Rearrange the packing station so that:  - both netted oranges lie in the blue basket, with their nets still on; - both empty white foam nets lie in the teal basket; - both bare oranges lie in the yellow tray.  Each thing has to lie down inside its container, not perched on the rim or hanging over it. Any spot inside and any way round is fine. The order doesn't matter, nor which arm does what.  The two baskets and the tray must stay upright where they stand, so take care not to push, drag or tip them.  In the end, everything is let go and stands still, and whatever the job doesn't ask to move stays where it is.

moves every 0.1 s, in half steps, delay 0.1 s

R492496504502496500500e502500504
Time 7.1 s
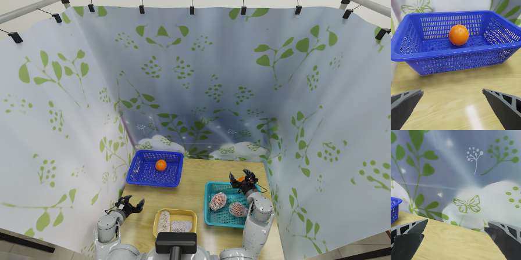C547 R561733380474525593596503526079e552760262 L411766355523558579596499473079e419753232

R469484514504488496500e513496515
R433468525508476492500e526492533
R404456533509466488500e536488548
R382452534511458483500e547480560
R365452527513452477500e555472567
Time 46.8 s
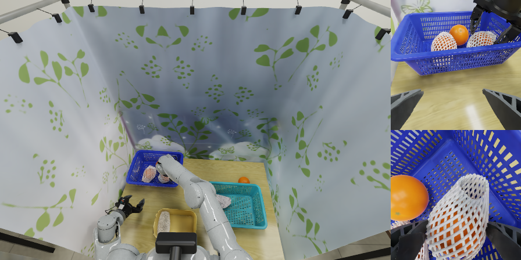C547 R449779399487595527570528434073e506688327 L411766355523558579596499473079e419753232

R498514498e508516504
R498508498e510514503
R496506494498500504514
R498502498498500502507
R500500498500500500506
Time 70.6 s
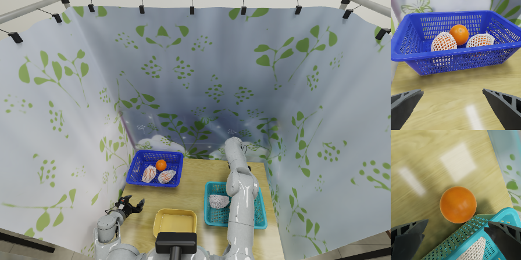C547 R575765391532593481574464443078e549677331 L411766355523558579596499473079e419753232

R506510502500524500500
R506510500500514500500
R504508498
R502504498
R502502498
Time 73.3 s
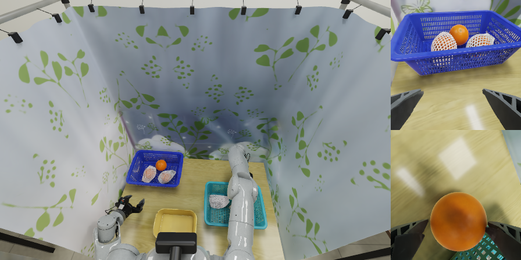C547 R581781388530593480571464439078e552688332 L411766355523558579596499473079e419753232

R504504500500498500460e512500497
R504500502502498500460e512500497
R498502500502500500460
R498500500500500500460
R498500502500500500460
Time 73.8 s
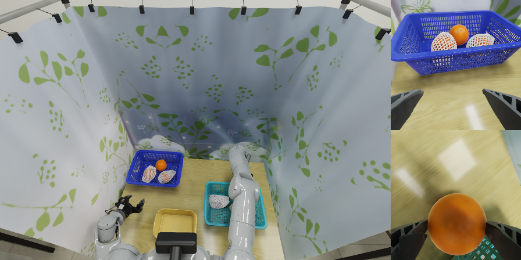C547 R582782388530593480571464440072e554688331 L411766355523558579596499473079e419753232

hold
hold
hold
hold
hold
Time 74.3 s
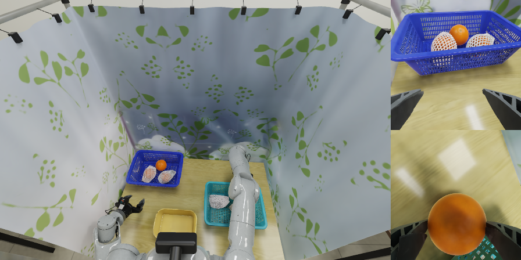C547 R582782388530593480571464440072e553688331 L411766355523558579596499473079e419753232

R498482506
R499464510
R499428520
R499400528
R483388523
R467388514
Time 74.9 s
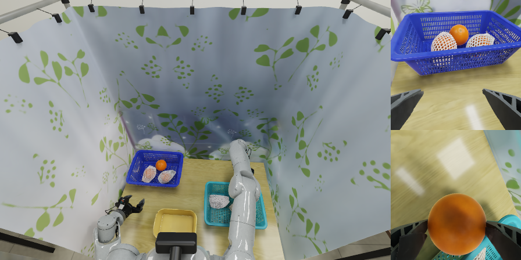C547 R580766390530593479571463440072e553681331 L411766355523558579596499473079e419753232

R450416497
R443442487504500502490
R441458477500500504490
R443468473502498504490
R440482467502498506490e477436477
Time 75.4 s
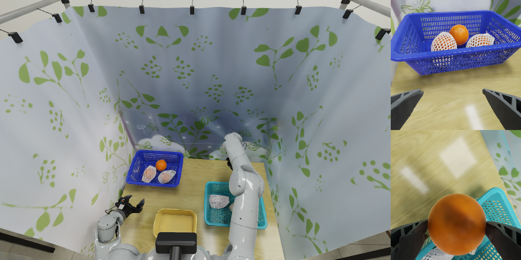C547 R566753386528594481571466439072e551664327 L411766355523558579596499473079e419753232

R438486463e471442479
R465486478502500500490
R461490478502500504490
R448494469502502504490
R436494463502500506490
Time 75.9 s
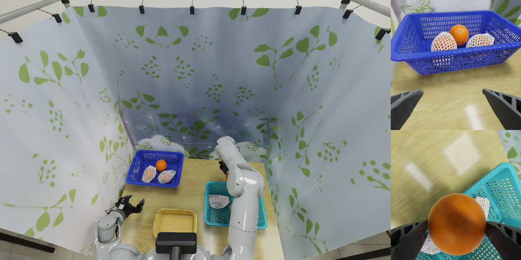C547 R554752379525595481572469438072e547654323 L411766355523558579596499473079e419753232

R457492476
R459492476500500504490e477474485
R446494471502500504490e473472483
R440494465502498504490
R459492476
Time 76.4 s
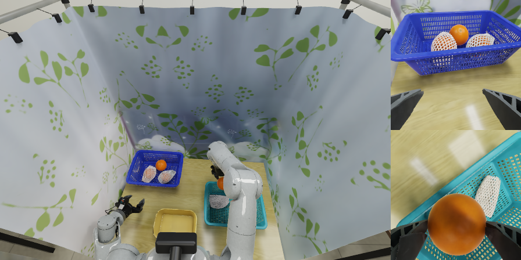C547 R540753371521596482573473438072e542647319 L411766355523558579596499473079e419753232

R457494476500500504490
R444494471502502506490
R434494463502500506490
R459494476
R459496476500498504490
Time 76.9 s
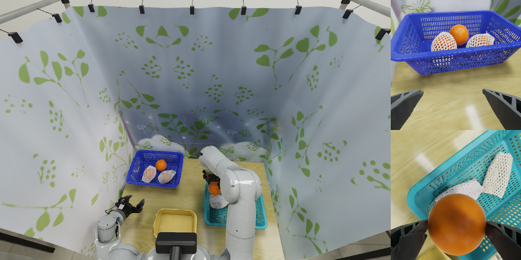C547 R526752363516597483574476437072e538642315 L411766355523558579596499473079e419753232

R446496471502500506490
R434494463
R457494476500500502490e475486485
R457496476500500504490
R448496471502500506490
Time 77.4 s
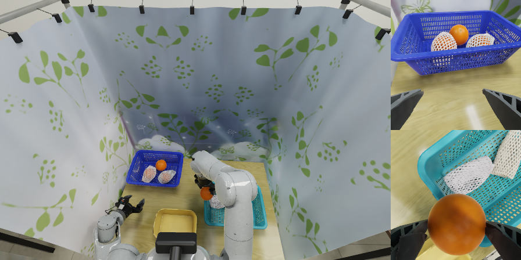C547 R515752356513598483574479436072e534639313 L411766355523558579596499473079e419753232

R438496463502498506490
R457494476
R457496476502500504490
R446496471502502506490
R436496463
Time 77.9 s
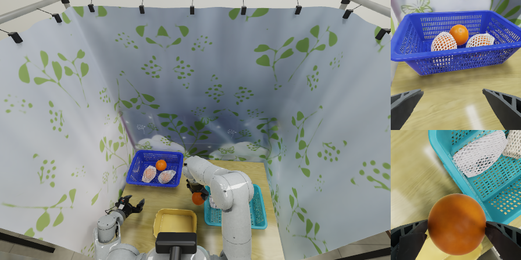C547 R502753348509598485575484436072e530637310 L411766355523558579596499473079e419753232

R457496476500498504490
R457496476502498506490
R446496469
R436496463500500506490
R455496476
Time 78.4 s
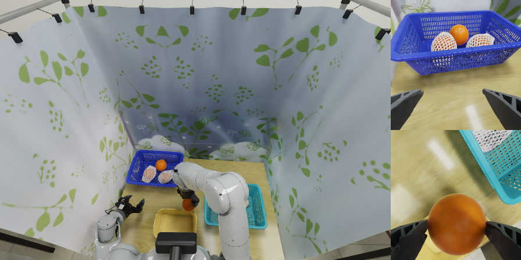C547 R488753340505599486575487435072e525636307 L411766355523558579596499473079e419753232

R457502476502500504490
R446510471502500504490
R438514461500498506490
R459508474
R465520476500500502490
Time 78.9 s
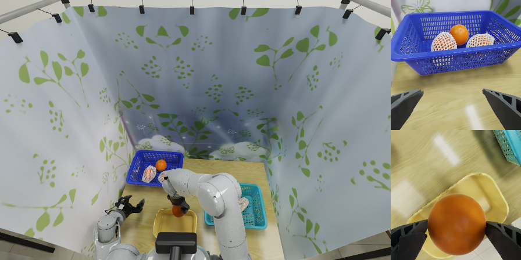C547 R475755333501599487576491435072e520636307 L411766355523558579596499473079e419753232

R455534474500502504490e487524523
R446542465500498506490e488532531
R463528476
R473536481498500504490
R473550485
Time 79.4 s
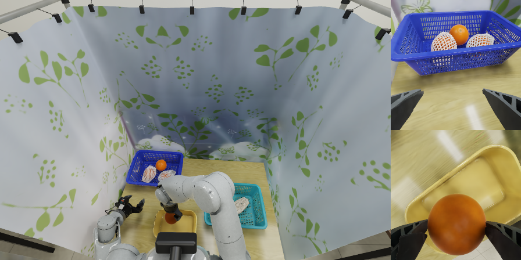C547 R465763327497599488576495435072e516642311 L411766355523558579596499473079e419753232

R475554481498500502490e492544534
R479544485e502542536
R483536487498502504490
R490530495
R496526496
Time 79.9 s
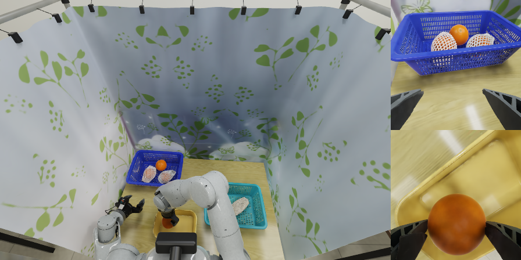C547 R460775324495599489576496435072e514651318 L411766355523558579596499473079e419753232

R498520500e515528525
R498516502e523528527
R494512496
R496510496498500502490
R496510500
